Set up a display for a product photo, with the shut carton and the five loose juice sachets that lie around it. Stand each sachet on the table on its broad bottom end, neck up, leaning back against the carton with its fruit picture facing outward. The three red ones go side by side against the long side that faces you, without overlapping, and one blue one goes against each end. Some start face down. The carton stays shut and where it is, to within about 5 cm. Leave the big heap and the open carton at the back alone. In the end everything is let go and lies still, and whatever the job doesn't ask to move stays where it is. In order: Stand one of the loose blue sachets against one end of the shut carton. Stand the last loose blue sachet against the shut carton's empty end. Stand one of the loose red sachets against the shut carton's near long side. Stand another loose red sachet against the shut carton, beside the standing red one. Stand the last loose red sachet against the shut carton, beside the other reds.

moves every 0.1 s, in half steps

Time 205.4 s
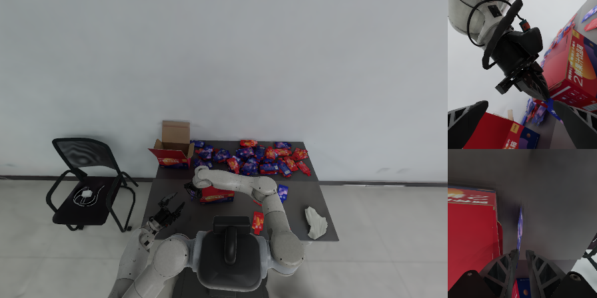C551 R462759382471594519406476475012e559700351 L447742358558503581537588470082e418712232

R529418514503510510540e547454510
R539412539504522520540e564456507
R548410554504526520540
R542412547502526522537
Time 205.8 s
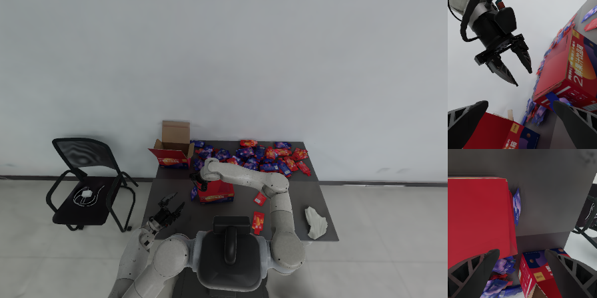C551 R469744388463590525407466487058e569693353 L447742358558503581537588470082e418712232

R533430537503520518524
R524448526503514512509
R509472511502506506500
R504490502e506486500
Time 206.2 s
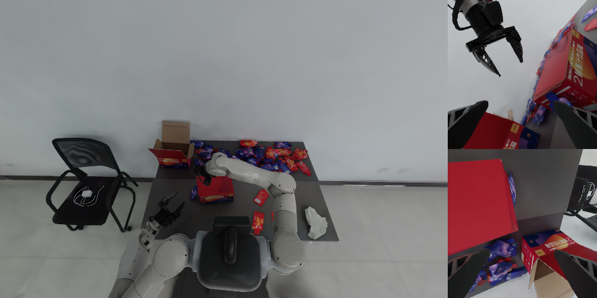C551 R474733394458585531410457497082e576691352 L447742358558503581537588470082e418712232

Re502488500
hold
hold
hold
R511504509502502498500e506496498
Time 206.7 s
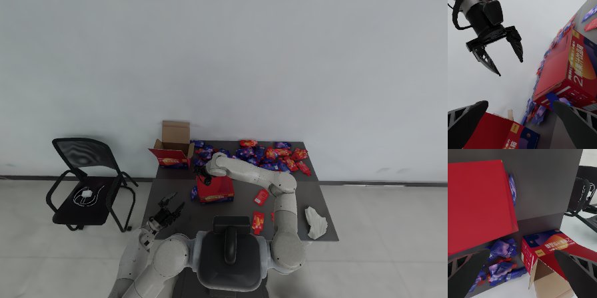C551 R475733394458585531410457497082e577690352 L447742358558503581537588470082e418712232

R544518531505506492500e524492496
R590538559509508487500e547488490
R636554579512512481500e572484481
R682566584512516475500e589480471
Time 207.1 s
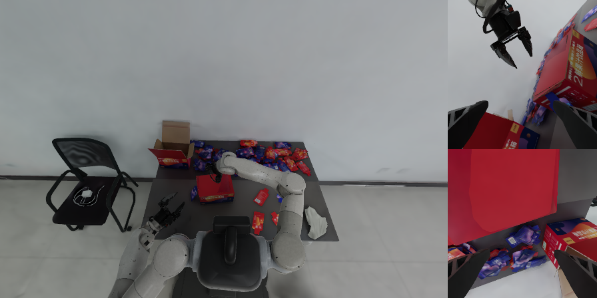C551 R491740405467586538406465500082e585688350 L447742358558503581537588470082e418712232

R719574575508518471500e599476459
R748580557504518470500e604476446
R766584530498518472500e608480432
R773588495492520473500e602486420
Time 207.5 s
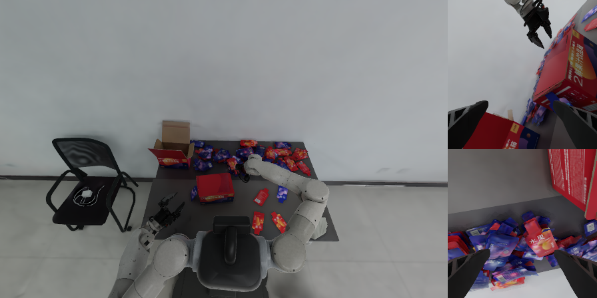C551 R542756417491589544402484511082e607683339 L447742358558503581537588470082e418712232

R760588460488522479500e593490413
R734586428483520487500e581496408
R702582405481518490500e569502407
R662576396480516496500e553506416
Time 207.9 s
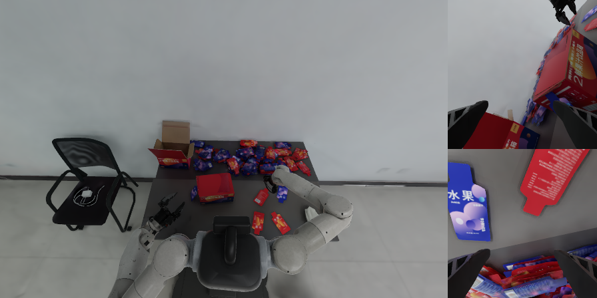C551 R595776402507594532404498527082e626683318 L447742358558503581537588470082e418712232

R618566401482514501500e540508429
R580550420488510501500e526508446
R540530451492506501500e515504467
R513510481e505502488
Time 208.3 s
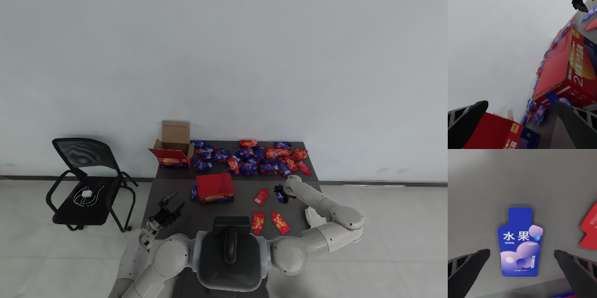C551 R610785388509597524406500534082e631684308 L447742358558503581537588470082e418712232

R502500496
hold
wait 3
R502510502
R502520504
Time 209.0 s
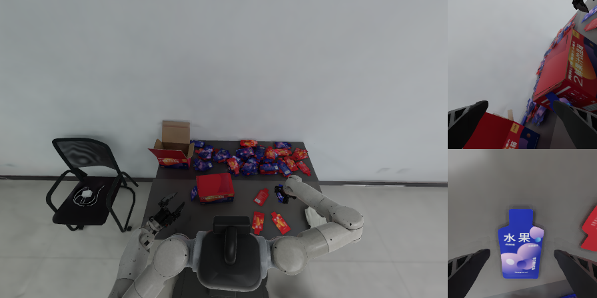C551 R610785388508597524406500534082e631684308 L447742358558503581537588470082e418712232

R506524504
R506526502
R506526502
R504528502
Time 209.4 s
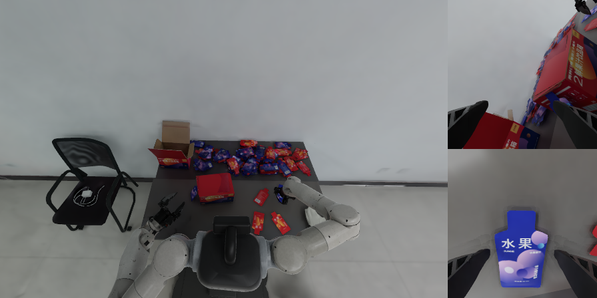C551 R610791389508597524406500534082e630685311 L447742358558503581537588470082e418712232

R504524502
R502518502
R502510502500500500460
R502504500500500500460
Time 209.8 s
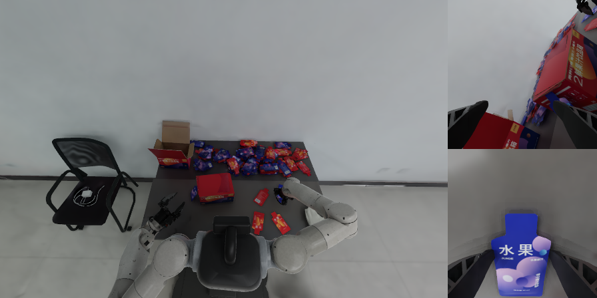C551 R610793389508597524406500534066e629686313 L447742358558503581537588470082e418712232

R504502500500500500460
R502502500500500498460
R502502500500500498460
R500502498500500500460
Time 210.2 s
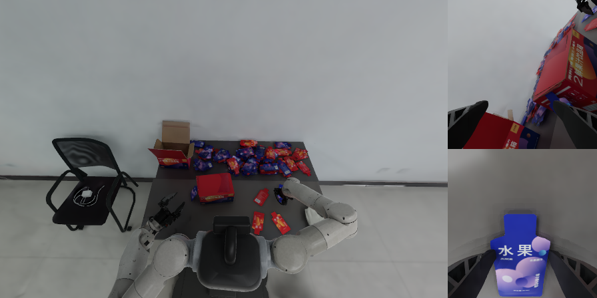C551 R611793389509597524406500534064e629686313 L447742358558503581537588470082e418712232

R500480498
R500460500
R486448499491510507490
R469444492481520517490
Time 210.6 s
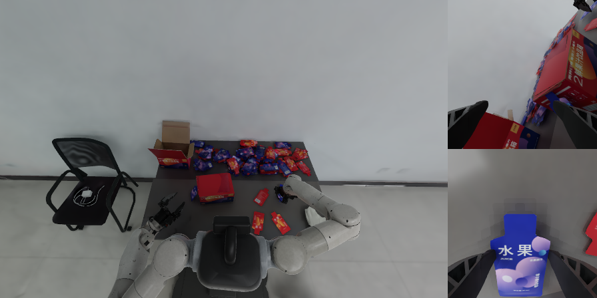C551 R610788387507598519407499537064e630685311 L447742358558503581537588470082e418712232

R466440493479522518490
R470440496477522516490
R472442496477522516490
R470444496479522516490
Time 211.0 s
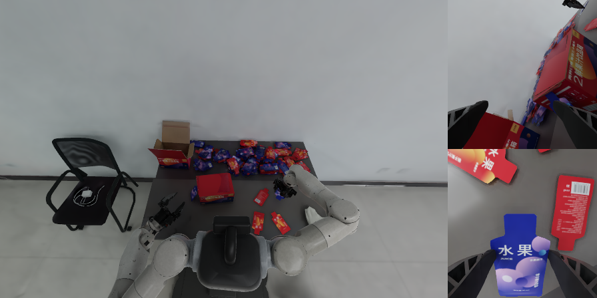C551 R601775383492600497417495555064e627680315 L447742358558503581537588470082e418712232

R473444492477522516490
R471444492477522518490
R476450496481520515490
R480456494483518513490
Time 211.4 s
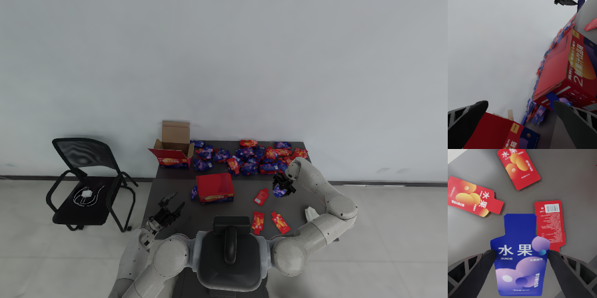C551 R595765380478596482427496568064e625678318 L447742358558503581537588470082e418712232

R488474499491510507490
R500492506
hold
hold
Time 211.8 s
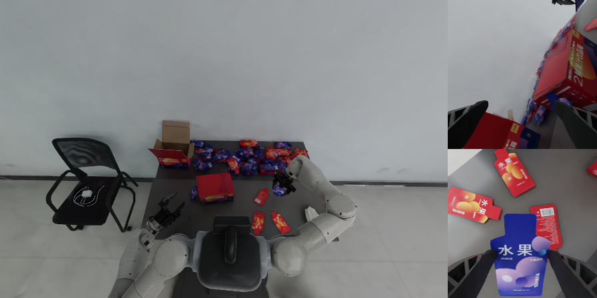C551 R594763380476595481429496570064e624677319 L447742358558503581537588470082e418712232

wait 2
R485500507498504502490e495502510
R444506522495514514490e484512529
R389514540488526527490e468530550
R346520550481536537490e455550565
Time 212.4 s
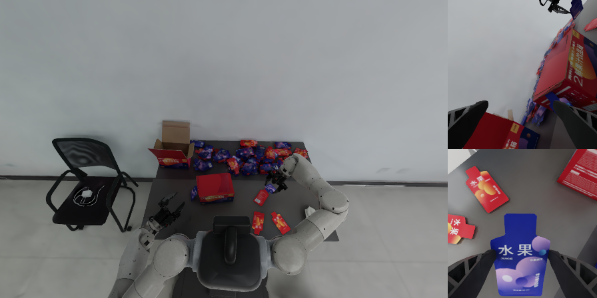C551 R581764385463591480438492578064e621680324 L447742358558503581537588470082e418712232

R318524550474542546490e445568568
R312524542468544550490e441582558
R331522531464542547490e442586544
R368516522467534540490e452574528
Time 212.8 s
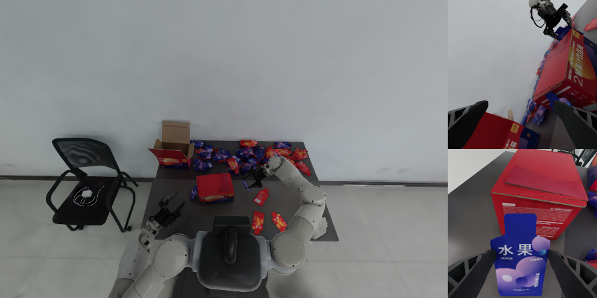C551 R540767395426564480471497596064e609696337 L447742358558503581537588470082e418712232

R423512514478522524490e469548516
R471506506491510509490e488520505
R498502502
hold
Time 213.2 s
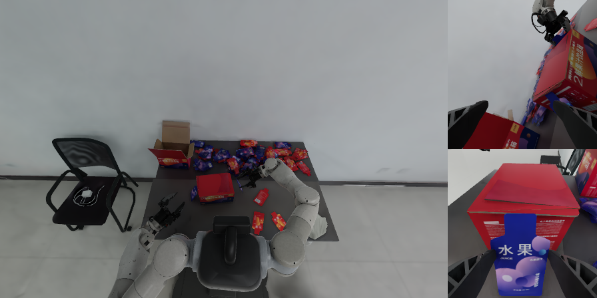C551 R533769396420557481477501597064e605701338 L447742358558503581537588470082e418712232

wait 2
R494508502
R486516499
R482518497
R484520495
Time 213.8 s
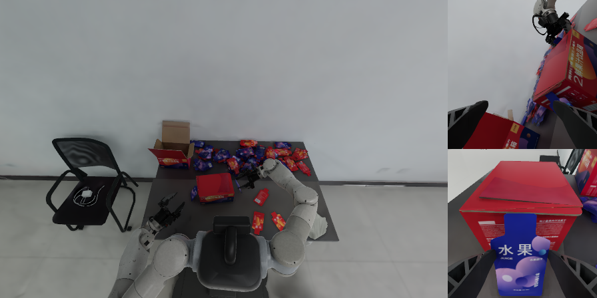C551 R531771396420556481478501598064e604702339 L447742358558503581537588470082e418712232

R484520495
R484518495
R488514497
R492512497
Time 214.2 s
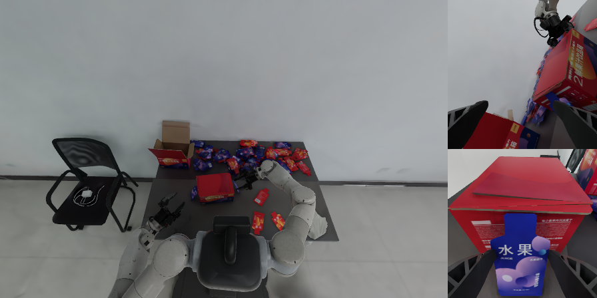C551 R528774395420556481478501598064e603704340 L447742358558503581537588470082e418712232

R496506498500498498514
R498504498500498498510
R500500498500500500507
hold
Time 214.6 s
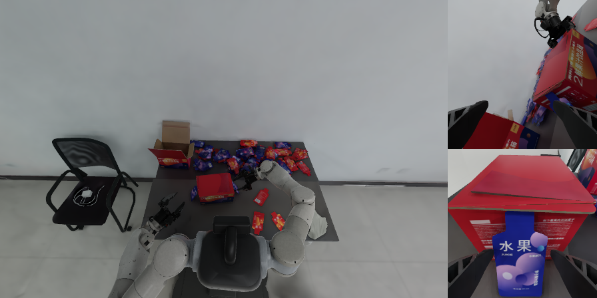C551 R527775395420557481478501597073e602704340 L447742358558503581537588470082e418712232

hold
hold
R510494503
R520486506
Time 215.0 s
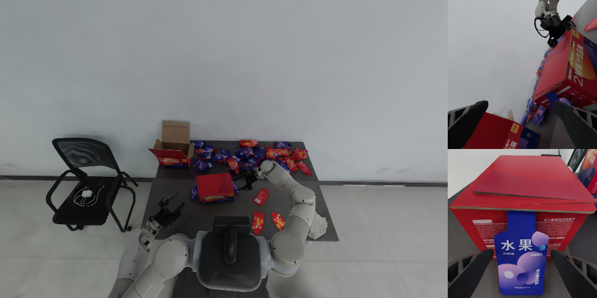C551 R528774395420557480477502597073e603704340 L447742358558503581537588470082e418712232

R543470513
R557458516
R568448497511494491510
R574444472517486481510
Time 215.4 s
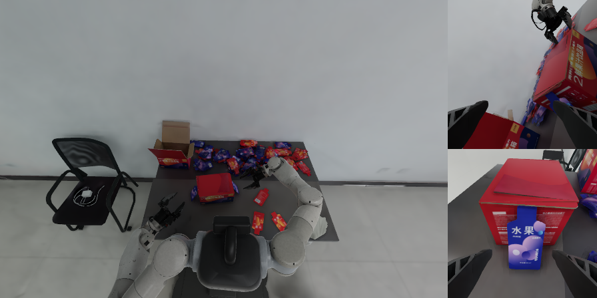C551 R539767395422560480476500597077e608699337 L447742358558503581537588470082e418712232

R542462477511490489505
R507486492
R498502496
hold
